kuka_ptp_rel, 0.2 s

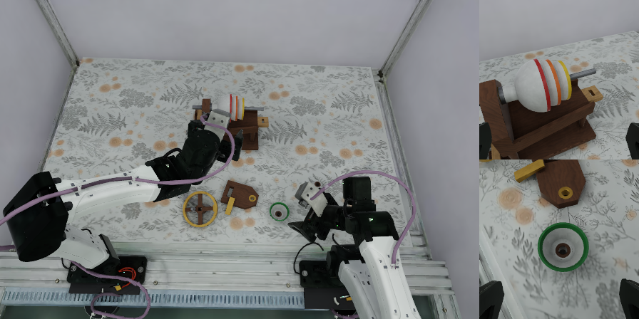R joints 4 31 25 -56 -35 -47, 137 -197 105, 35 61 -71, 87 -50 -1, 79. L joints -55 82 51 9 -33 -12, 320 9 226, 89 -33 -32, -35 -94 0, 91. Camera -188 -18 956, 49 -2 -87, 1 -100 3

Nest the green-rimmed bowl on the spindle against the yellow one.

R: PTP_REL {A1 3.11, A2 0.47, A3 -1.95, A4 4.58, A5 1.71, A6 3.54}
R: GRIP(79.6)
